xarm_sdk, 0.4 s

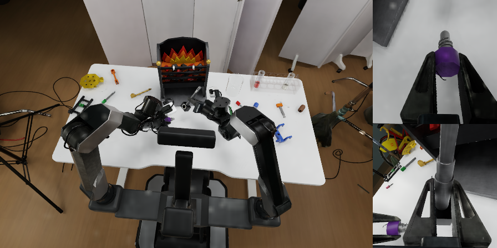R 417 3 122, 62 77 -17, 53 -57 -63, 17. L 321 105 85, 52 -41 -75, -78 -58 -23, 24. Camera -163 -15 902, 50 3 -87, 8 -100 1
right.set_servo_cartesian([416.7, 3.3, 122.4, -105.0, -49.4, -27.5])
right.set_gripper_position(153)
left.set_servo_cartesian([320.7, 104.9, 84.7, -163.2, -38.7, -64.0])
left.set_gripper_position(213)

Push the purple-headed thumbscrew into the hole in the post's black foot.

right.set_servo_cartesian([396.4, 26.2, 92.7, -106.3, -49.2, -22.8])
right.set_gripper_position(0)
left.set_servo_cartesian([320.3, 105.8, 86.9, -163.2, -38.5, -63.9])
left.set_gripper_position(0)
